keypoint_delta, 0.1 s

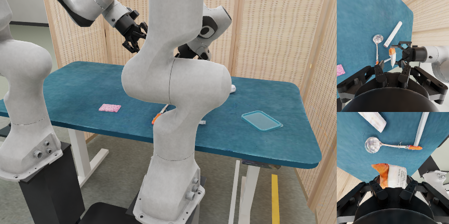R -9 395 1045, -67 73 17, -26 0 -97, 77. L -87 310 1065, 67 71 -21, 67 -71 -21, 55. Camera 576, 0 50 87, 100 0 0

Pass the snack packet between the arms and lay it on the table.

R490497496501495506495494508 L501502497497505503502498500
